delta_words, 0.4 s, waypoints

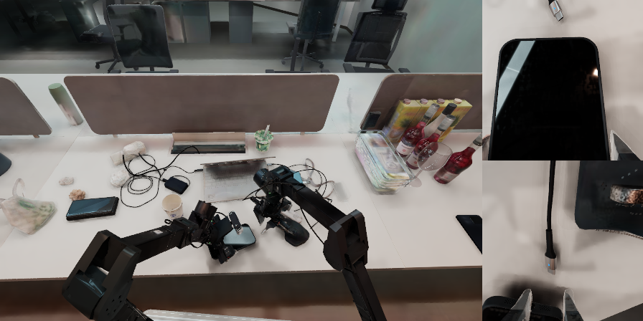R 93 770 399, -14 98 -17, 70 -2 -72, 24. L -32 782 351, 54 81 22, 41 -3 -91, 82. Camera 815, 1 73 69, 100 -1 0

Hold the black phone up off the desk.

R down 6 ccw 1 open 1 L right 0 tipaway 0 close 41
